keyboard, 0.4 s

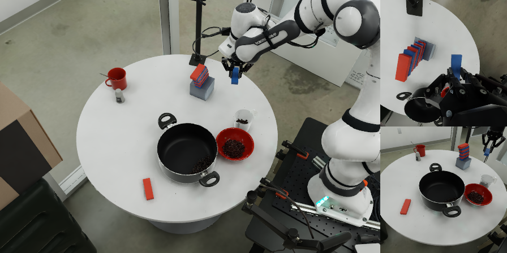R 205 1044 993, 1 100 2, 99 -1 -10, 29. Camera 1243, 1 82 57, 100 -1 0

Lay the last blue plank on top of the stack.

> a44 r12 w1 e5 x28
